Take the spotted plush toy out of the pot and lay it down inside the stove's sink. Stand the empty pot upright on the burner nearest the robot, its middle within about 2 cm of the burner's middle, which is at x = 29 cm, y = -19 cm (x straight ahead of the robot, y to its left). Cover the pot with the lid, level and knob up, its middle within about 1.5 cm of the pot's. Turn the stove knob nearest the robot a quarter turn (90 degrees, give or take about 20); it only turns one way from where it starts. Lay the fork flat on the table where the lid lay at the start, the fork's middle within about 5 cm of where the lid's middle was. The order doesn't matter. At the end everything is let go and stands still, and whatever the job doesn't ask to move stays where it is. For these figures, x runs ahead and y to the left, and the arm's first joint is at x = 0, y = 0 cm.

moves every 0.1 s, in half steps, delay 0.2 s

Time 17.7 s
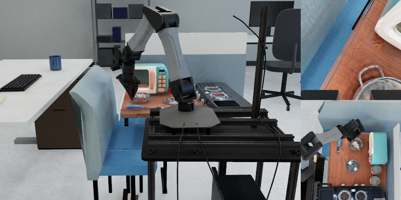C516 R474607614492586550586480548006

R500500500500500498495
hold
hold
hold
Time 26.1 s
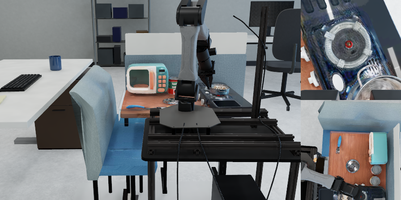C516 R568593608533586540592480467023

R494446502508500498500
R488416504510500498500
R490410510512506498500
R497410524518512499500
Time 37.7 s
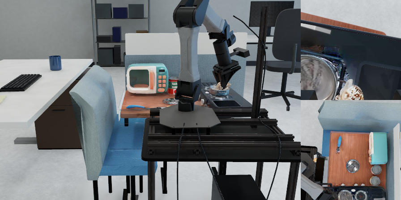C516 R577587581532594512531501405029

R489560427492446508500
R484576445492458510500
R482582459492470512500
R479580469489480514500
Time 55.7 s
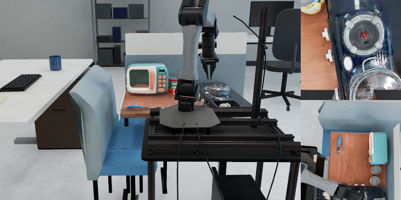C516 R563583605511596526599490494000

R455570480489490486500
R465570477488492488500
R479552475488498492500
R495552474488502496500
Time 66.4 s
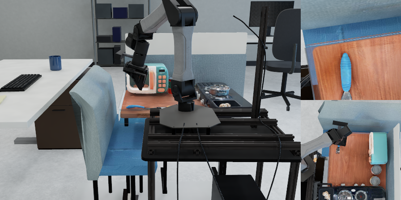C516 R485589590472596507512496599050

R497584476486496491500
R499574482490498494500
R499570482490500494500
R505564480488500492500
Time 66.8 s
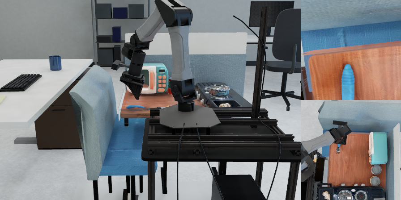C516 R482600589472596505509497600050

R507554480490500492500
R509548482490500492500
R509544482490502492500
R511542484490502492500
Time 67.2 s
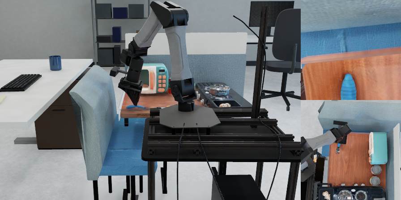C516 R480606588473596504509498600050

R513540484492502494500
R511528486494500494500
R510516488496500496500
R510514488496500496500
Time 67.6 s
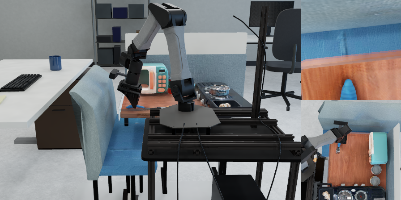C516 R479608589472596504510498600050

R512514488494500496500
R512516488494500496500
R512514488494500496500
R512514488494500496500
R512514488494500496500
R510514490496500496500
R508512492
R506510496
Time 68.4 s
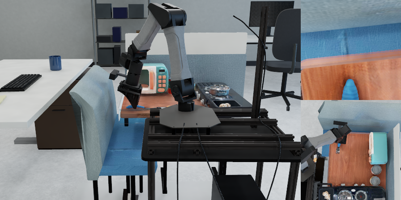C516 R480609588473596504509499600050

R504506498
R502504500
hold
R502502500500500498460
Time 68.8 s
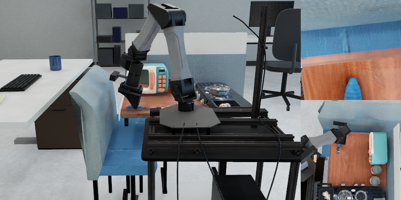C516 R480610587474596503509500600050

R500500500500500500460
R500500502500500500472
R500500502500500500489
R500500502500500500490
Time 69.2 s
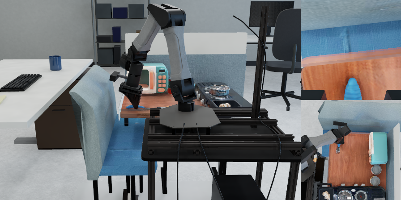C516 R480610587474597502510500600019

R500500502500500500490
hold
hold
R494476510504500502490
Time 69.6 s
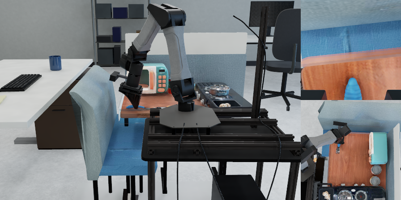C516 R481610587474597502510500600019

R485450519508500506490
R499434530510502506490
R506420544514506509490
R528436561514508509490
R545460570512508506490
R552480562508506504490
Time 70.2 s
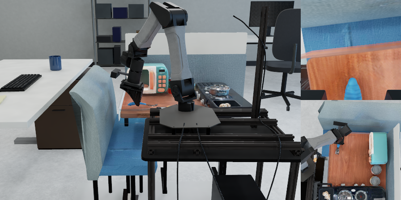C516 R484604589475597502512501599019

R554482558506504504490
R554482560506502504490
R555484564506502504490
R557486564506502504490
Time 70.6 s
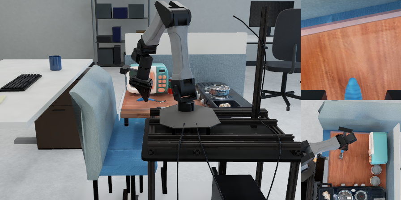C516 R495604597476597504519500598019

R559486564506502504490
R559486564506502504490
R561486567508502504490
R561486567508502504490
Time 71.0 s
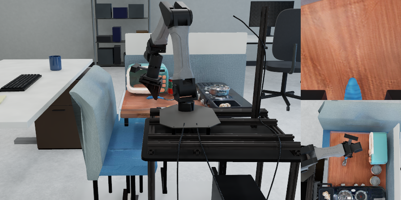C516 R506604605476597505524501597019

R560486560508502502490
R548498554506500502490
R534506545506500502490
R523510535
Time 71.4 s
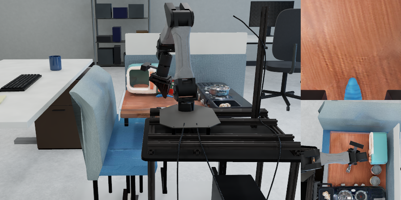C516 R517604613476597507528500596019

R513510525506498502490
R505506520506498504490
R501506514
R502508506
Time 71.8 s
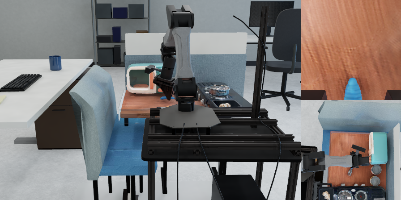C516 R520608615476597507528500596019

R502510502502500502490
R502512496
R498510494498498502490
R492504496
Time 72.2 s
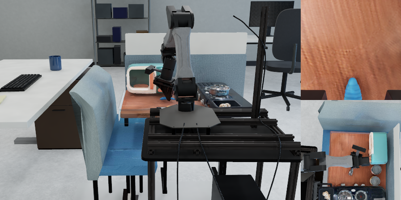C516 R520610616476597508528499596019

R492502498
R494502498
R496502498
R496502498
R496502498
R496502498
R496502498
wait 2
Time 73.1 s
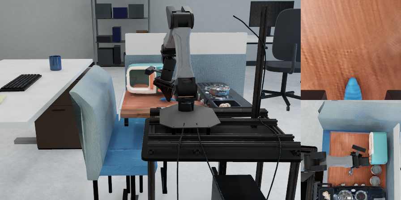C516 R520610615475597507528500596019

hold
hold
R504488510504500500522
R509472522510502502522
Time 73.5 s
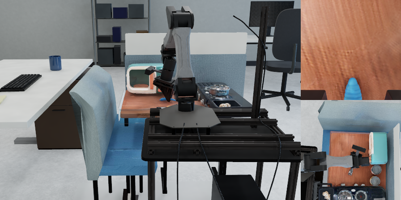C516 R519610615475597507528500596019

R509468522510502502518
R509464520510502500500
R515442517510504500500
R521420515510504500500
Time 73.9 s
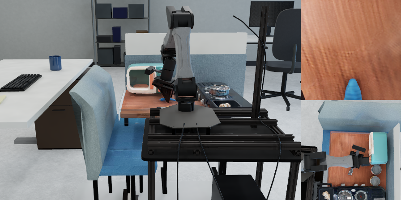C516 R519610615474596507527500596040

R518418507510514500500
R510428504512520500500
R504434494510532500500
R503438480504542498500
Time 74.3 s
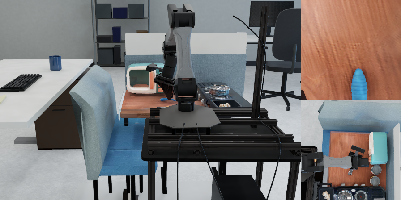C516 R521604613474596506531502595040

R505436470502550498500
R509436468502556498500
R511434470504558496500
R511432468504558496500
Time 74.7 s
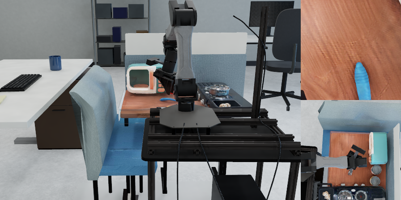C516 R520597608475596511549503587040

R511434468504558494500
R511436468504558494500
R511436466502558494500
R509438466502558496500
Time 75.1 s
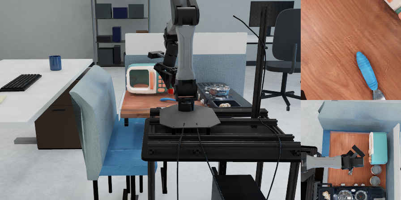C516 R521589604478596516570504571040

R507436468504558496500
R507436470506556494500
R507436472506554494500
R507436476508554494500
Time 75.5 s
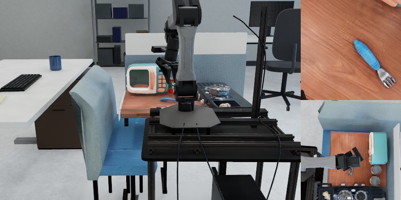C516 R521582597484597518586505550040

R509444486510544494500
R506450496512534494500
R506458504512522496500
R504464508512514496500
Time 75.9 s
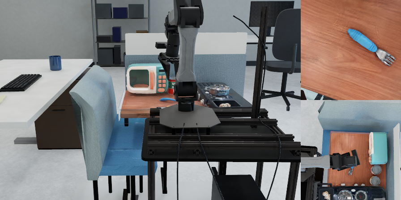C516 R522577592490598519595504531040

R504466512512508496500
R506466512512506496500
R506466512512504494500
R506466512512504494500
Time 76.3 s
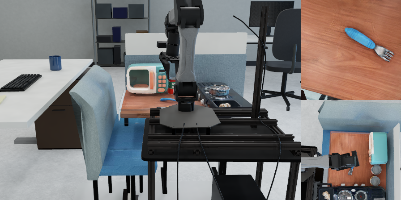C516 R522577592490598519596504527040

R504470512512504496500
R504482506508502498500
R502494502
hold
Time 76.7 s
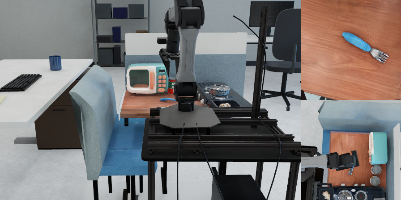C516 R522573593492596525597501525040

hold
hold
hold
hold
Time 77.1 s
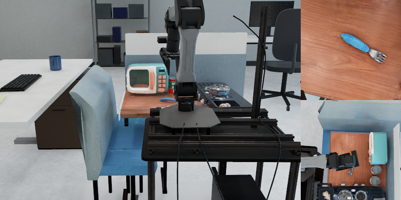C516 R522573594493596525597501525040

hold
hold
hold
hold
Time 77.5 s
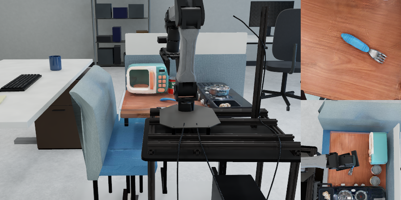C516 R522573594493596525597501525040

hold
hold
hold
hold
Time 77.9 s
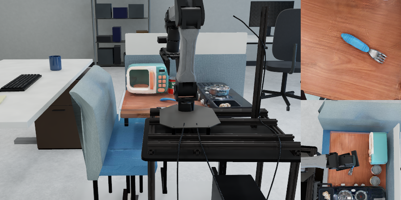C516 R522573594493596525597501525040

done
